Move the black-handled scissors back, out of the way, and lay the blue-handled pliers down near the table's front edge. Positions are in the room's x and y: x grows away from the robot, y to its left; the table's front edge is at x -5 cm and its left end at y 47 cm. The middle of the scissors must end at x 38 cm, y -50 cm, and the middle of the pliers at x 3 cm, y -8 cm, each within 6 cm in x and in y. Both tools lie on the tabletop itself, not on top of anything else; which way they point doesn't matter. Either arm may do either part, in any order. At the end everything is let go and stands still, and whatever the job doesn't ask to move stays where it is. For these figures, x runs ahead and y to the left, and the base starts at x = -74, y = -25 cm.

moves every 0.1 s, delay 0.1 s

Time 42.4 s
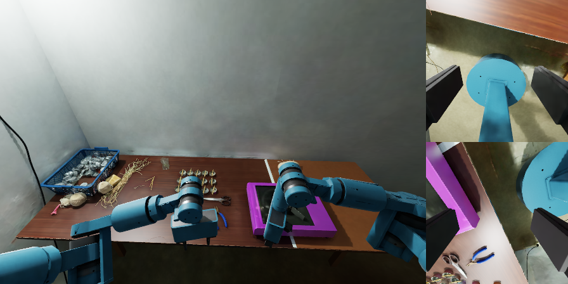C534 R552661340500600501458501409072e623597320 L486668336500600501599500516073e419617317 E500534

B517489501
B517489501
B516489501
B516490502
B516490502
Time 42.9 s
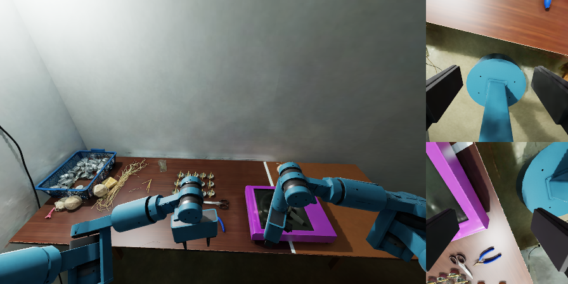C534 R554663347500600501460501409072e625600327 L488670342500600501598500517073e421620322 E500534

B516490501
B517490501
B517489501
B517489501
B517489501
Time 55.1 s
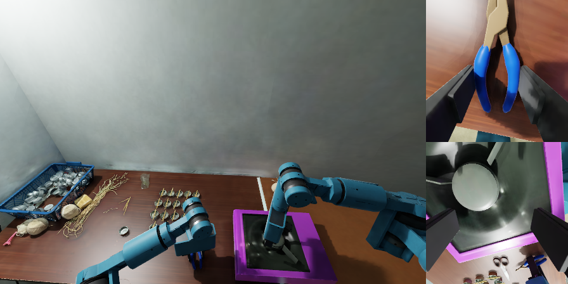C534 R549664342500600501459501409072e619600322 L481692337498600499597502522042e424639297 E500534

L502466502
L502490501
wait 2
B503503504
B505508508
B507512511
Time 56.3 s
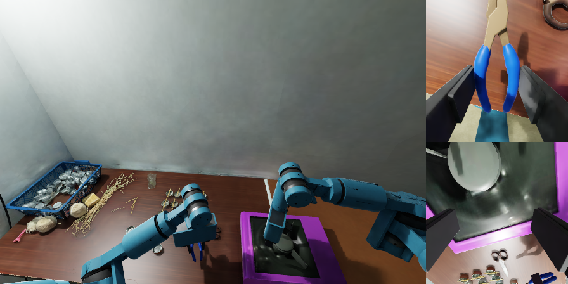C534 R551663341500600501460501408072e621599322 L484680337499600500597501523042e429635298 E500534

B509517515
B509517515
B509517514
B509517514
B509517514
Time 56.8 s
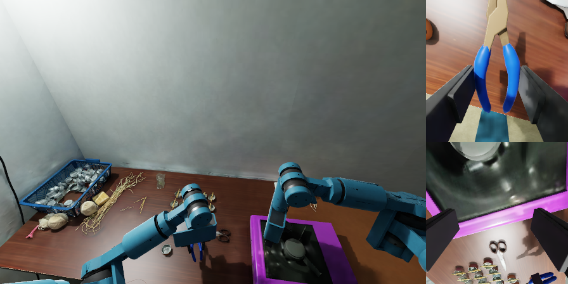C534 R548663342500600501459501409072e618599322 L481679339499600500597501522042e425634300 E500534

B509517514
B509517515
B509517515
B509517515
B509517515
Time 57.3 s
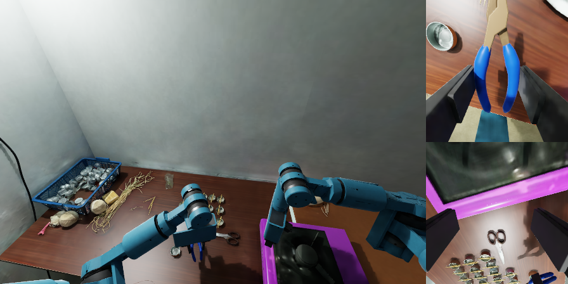C534 R549663342500600501459501409072e620600322 L482680339499600500597501522042e427635300 E500534

B509517514
B509517514
B509517514
B509517514
B509517515
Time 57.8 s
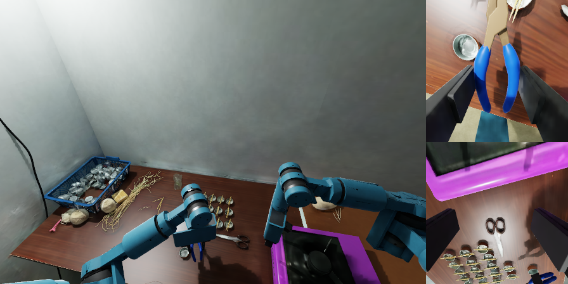C534 R551664344500600501459501409072e622600324 L484680341499600500597501522042e429635302 E500534

B509517515
B509517515
B509517514
B509517514
B509516514
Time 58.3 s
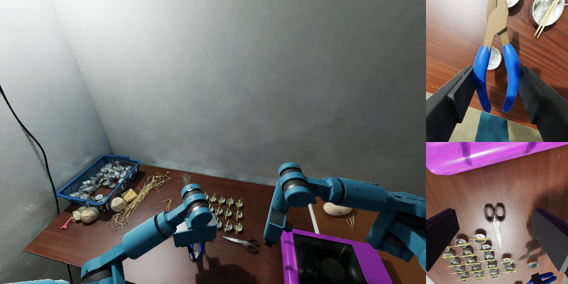C533 R553664344500600501459501409072e624600324 L486680341499600500598501522042e431635302 E500534

B509516515
B509516515
B509517515
B510517514
B510517514
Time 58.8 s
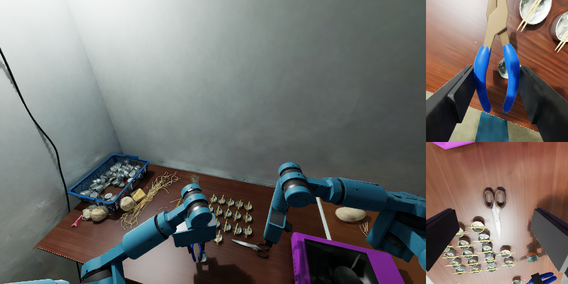C534 R550661341500600501458501409072e620598320 L482678339499600500598501521042e426633301 E500534

B510517514
B509517515
B509517515
B509517515
B507512511
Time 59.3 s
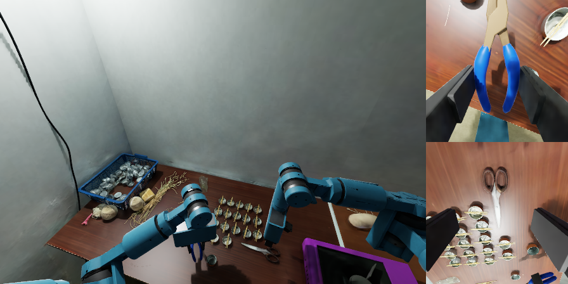C534 R549662340500600501459501409072e620598320 L482678337499600500597501522042e427633298 E500534

B505508507
hold
hold
hold
hold
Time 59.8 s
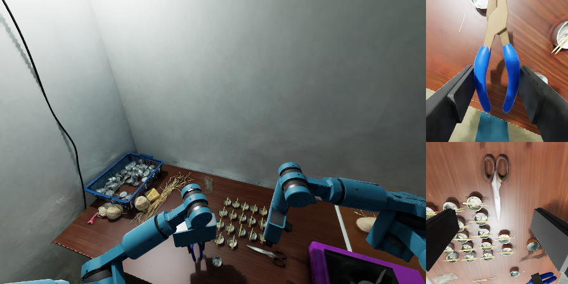C533 R551660342500600501459501409072e622596322 L484676338499600500597501522042e428632300 E500534

hold
L495501496
L490501493
L490501493
L491502492
L490502491
L489502491
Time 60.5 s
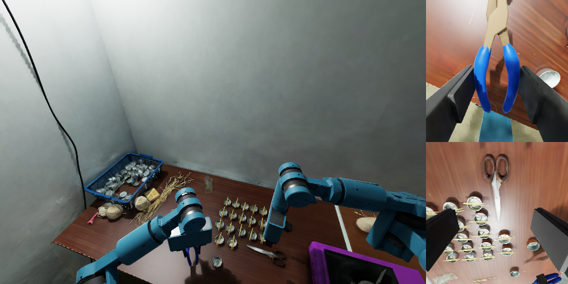C533 R551660342500600501459501409072e622596322 L480677335499600500597501522042e425635298 E500534

L489503492
L490503492
L490504492
L490505492
L490506492
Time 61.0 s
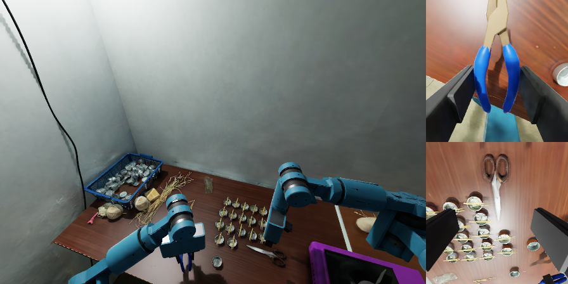C533 R551660342500600501459501409072e622596322 L475679331499600500597501522042e421638294 E500534

L490506492
L490506493
L493509495
L495512496
L496513496
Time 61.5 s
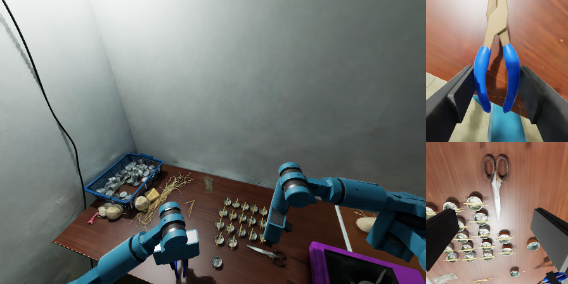C533 R551660342500600501459501409072e622596322 L470683327499600500597501523042e416642291 E500534

L495513496e499508486
L496511497e501508486
L499509498
L500507499
L500505500
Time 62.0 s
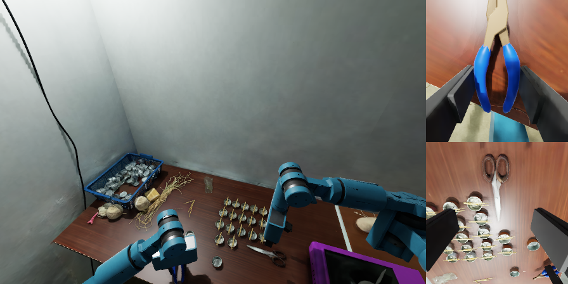C533 R551660342500600501459501409072e622596322 L469688326499600500597501522042e415645286 E500534

L499503500
L499501500500500500516e502502495
L500501500500500500516e503502495
L501500499500500499508
hold
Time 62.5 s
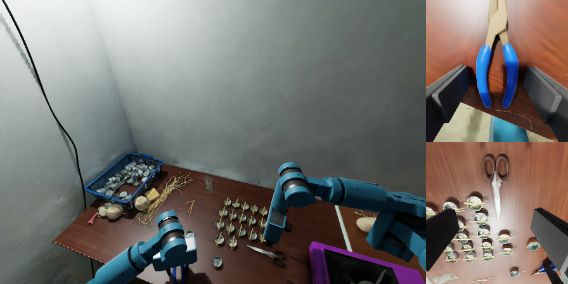C533 R551660342500600501459501409072e622596322 L468690326499600500597501523058e415646285 E500534

hold
hold
L500494500
L500488500
L500474501
L501461501
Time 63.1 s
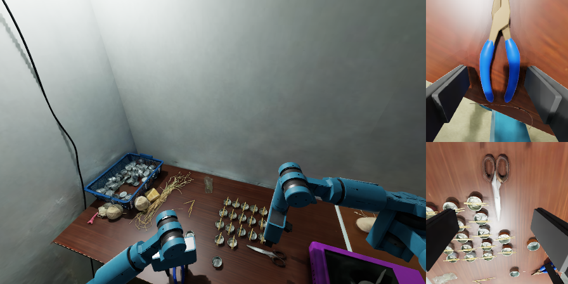C533 R551660342500600501459501409072e622596322 L468687325499600499597501522058e416645285 E500534

L502459501501500500514
L502461501501500500514
L502468501500500499505
L502473501
L501485501
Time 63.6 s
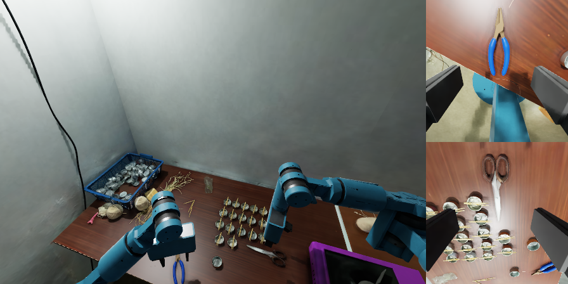C533 R551660342500600501459501409072e622596322 L468668325499600499597501522072e423640291 E500534

L501496501e498497505
hold
hold
hold
hold
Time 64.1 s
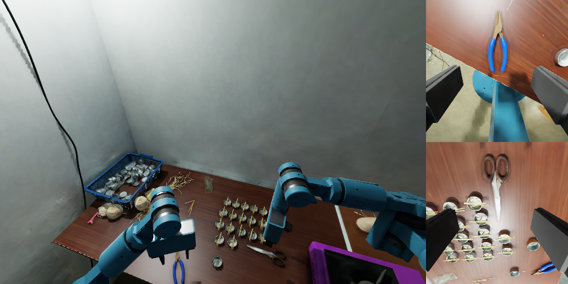C533 R551660342500600501459501409072e622597322 L468666325499600499597501523072e424639293 E500534

R501506499500499500466
R501511499500499500466
R502514498500499500477e496524489
R501509499500499500493e494527488
R499510497499499500500
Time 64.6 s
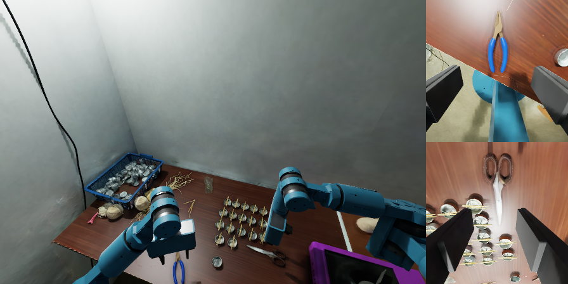C533 R552664342500600501460501408042e622602319 L468666325499600499597501523072e424639293 E500534

R500512498499498500500
R501513498e497519489
R502508499e495520489
R500510497500499501500
R500512498500498500500
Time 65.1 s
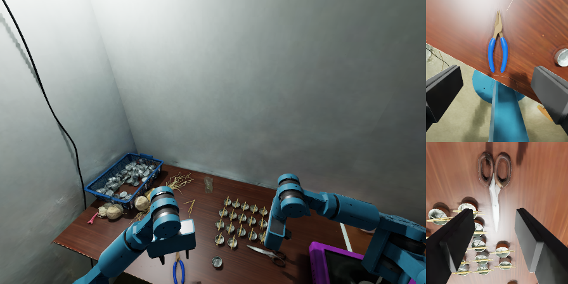C533 R553670341500600500462500407040e620611315 L468666325499600499597501523072e424639293 E500534

R502514498
R501508499e497513492
R501508499500499500500e496514491
R499511498500498501500
R501512498
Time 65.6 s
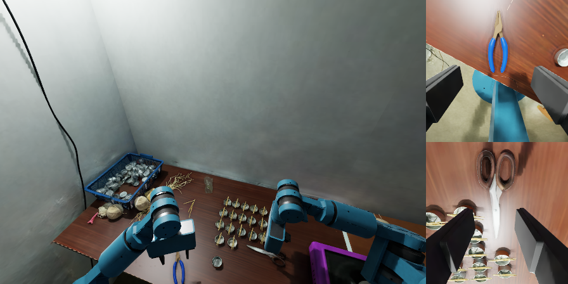C533 R553675341500600501465501406040e619615311 L468666325499600499597501523072e424639293 E500534

R501510499
R501508499
R501508499
R501508500e497508494
R500507500e496508494
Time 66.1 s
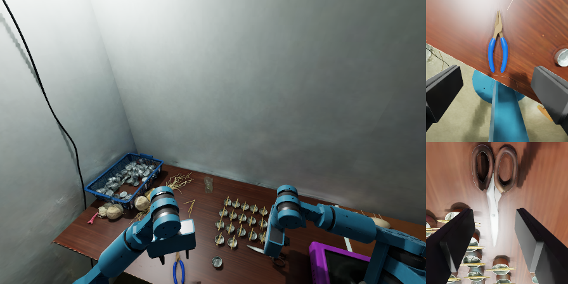C533 R554680341500600501465501406040e620618309 L468666325499600499597501523072e424639293 E500534

R499506498
R500505499
R500504500
R500504500
R500504500
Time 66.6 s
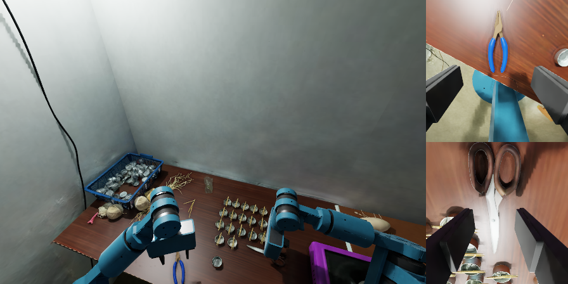C533 R554683341500600501465501406040e619620308 L468666325499600499597501523072e424639293 E500534

R500503500
R500503500
R500503500
R500503500
R500502500
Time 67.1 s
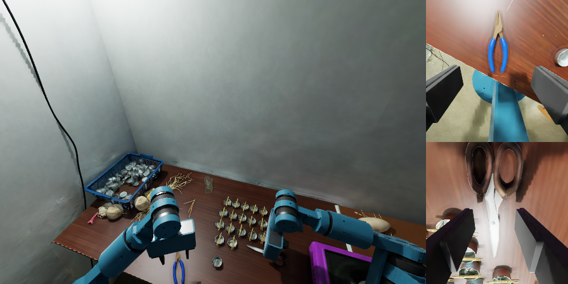C533 R554685341500600501465501406040e619621307 L468666325499600499597501523072e424639293 E500534

R500502499
R500502500
R500502500
R500502500
R500502500
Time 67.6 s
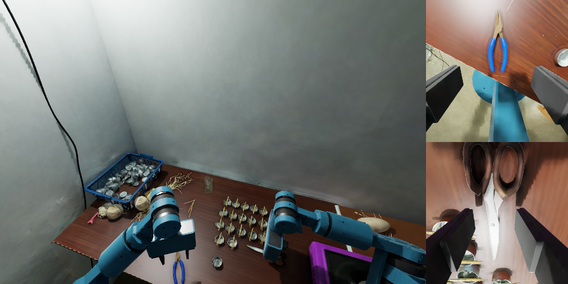C533 R554686341500600501465501406040e619621307 L468666325499600499597501523072e424639293 E500534

R500502500
R500502500
R501502500
R501502499
hold
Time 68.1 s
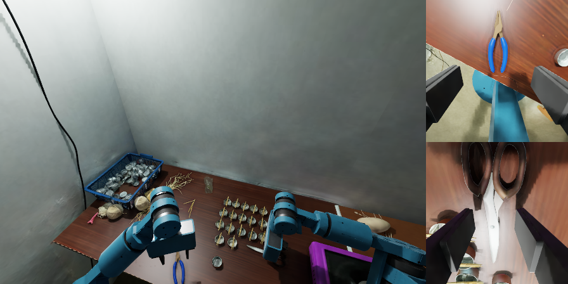C533 R554687341500600501465501406040e619622306 L468666325499600499597501523072e424639293 E500534

hold
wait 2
R500501501499499500500
hold
R500501501
R500502501
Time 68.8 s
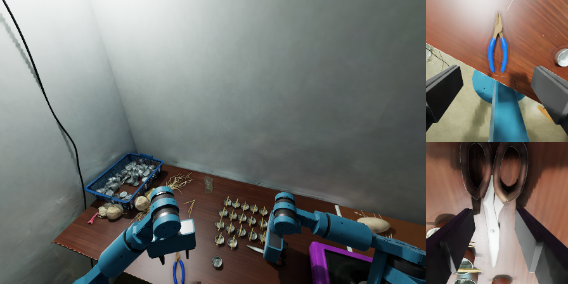C533 R554688340500600500466500406040e619622306 L468666325499600499597501523072e424639293 E500534

R501502501
R500502500
R500502500
R500502500
R500502500
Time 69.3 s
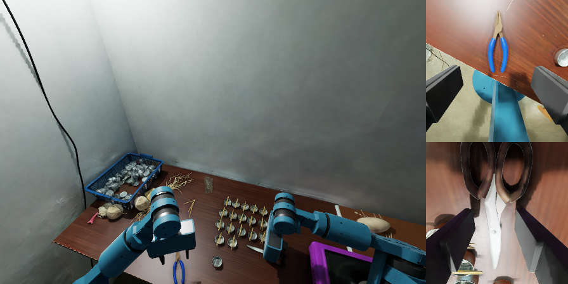C533 R554689341500600500466500406040e619622306 L468666325499600499597501523072e424639293 E500534

R500502500
hold
R500501500
R500502500
hold
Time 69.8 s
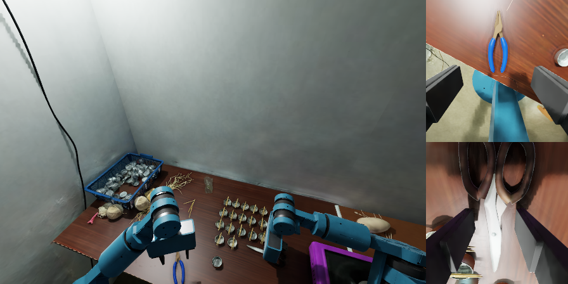C533 R554690341500600500466500406040e619622306 L468666325499600499597501523072e424639293 E500534

R500501500
hold
R500501500
R500502500
hold
R500501500
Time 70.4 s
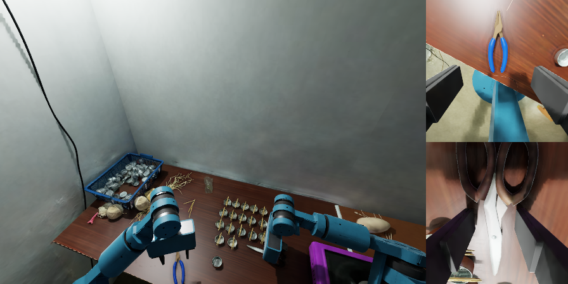C533 R554691341500600500466500406040e619622306 L468666325499600499597501523072e424639293 E500534

R500501500
R500501500
R500501500
R500501500
R500501500
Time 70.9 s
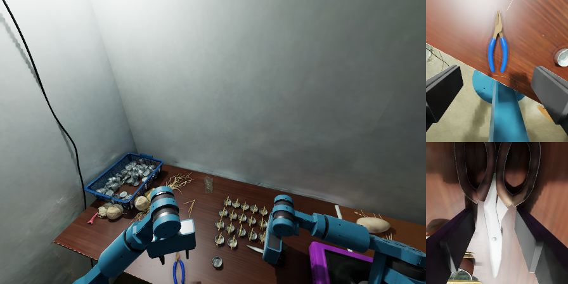C533 R554692341500600500466500406040e619623305 L468666325499600499597501523072e424639293 E500534

R500502500
R500500500
R500500500
R500500500
R500498499
R500498499
hold
R500499500
R500498500
R500498500500500500495
R500499500500500500495
R500500500500500500493
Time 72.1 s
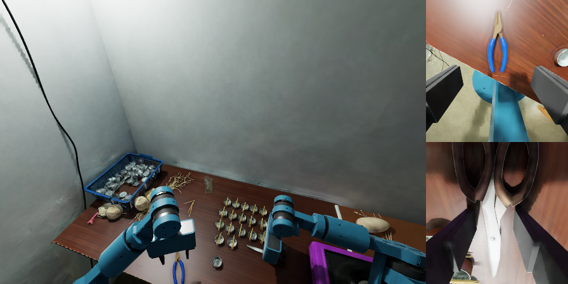C533 R554691341500600500466500406036e619623305 L468666325499600499597501523072e424639293 E500534

R500500500500500500493
R500500500500500500493
R500499500500500500493
R500499500500500500493
R500500500500500500493
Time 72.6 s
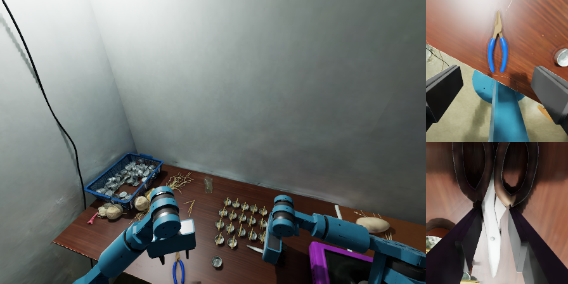C533 R554691341500600500466500406025e619623305 L468666325499600499597501523072e424639293 E500534

R501500500500500500493
R500500500500500500493
R500500500500500500493
R500500500500500500495
R500499500500500500495
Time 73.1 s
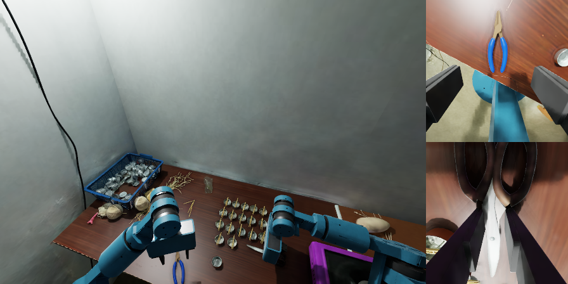C533 R554691341500600500466500406019e619623305 L468666325499600499597501523072e424639293 E500534

R500499500500500500507
hold
R500495500
R500490500
R500475500
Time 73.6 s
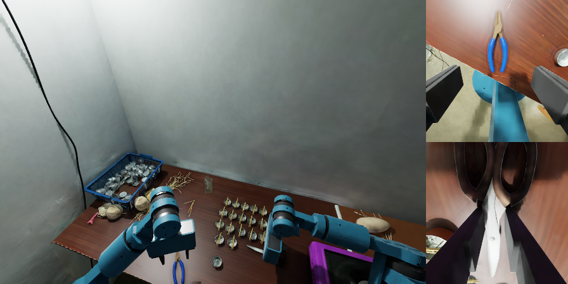C533 R554690340500600499467500406019e619622306 L468666325499600499597501523072e424639293 E500534

R500463500
R499476502
R499493502
hold
hold
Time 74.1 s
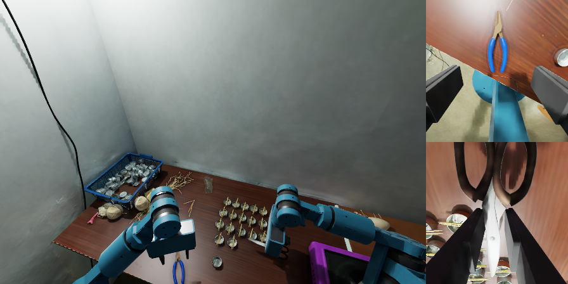C533 R554680341500600500466500406019e620618309 L468666325499600499597501523072e424639293 E500534

R500490500
R501481501
R506473506
R511468510
R512478512
R511491511e502501499
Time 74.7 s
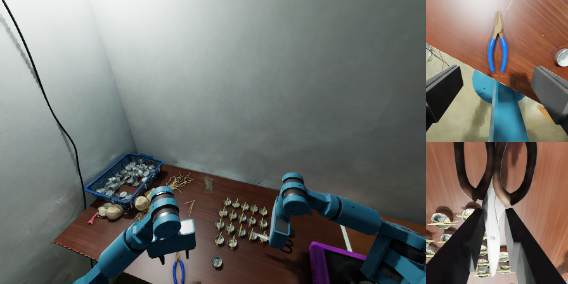C533 R557669343500600499466499406019e621614312 L468666325499600499597501523072e424639293 E500534

R511496509e501505496
R509496508
R510495509
R508496506
R508498507
